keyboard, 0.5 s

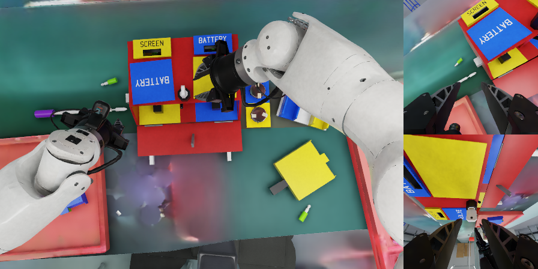R -49 684 174, -66 75 -6, 8 0 -100, 41. L -269 734 109, -2 89 45, 88 23 -42, 43. Camera 868, -5 99 9, 100 5 0

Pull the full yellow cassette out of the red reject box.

L> d58 f7 w1 i6 q13 l7
